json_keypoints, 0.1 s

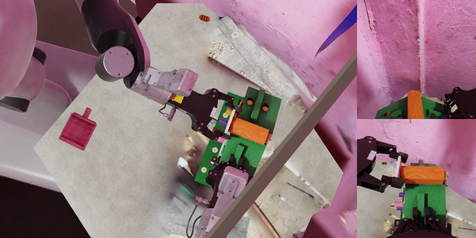R 536 -62 216, 6 87 -50, 100 -6 1, 12. L 499 8 262, 93 -9 -34, -10 -100 0, 52. Camera 459 -202 1343, -5 17 -98, 96 29 0
{"right": {"points": [528.4, -165.6, 275.9, 520.0, -60.7, 216.1, 551.5, -62.7, 216.4]}, "left": {"points": [386.6, 18.9, 303.2, 495.1, -27.9, 262.0, 502.2, 43.4, 261.9]}}

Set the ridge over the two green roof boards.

{"right": {"points": [528.4, -165.2, 275.9, 525.6, -60.7, 216.1, 545.6, -61.9, 216.3]}, "left": {"points": [388.7, 18.8, 303.1, 499.4, -7.6, 261.9, 502.4, 22.8, 261.9]}}
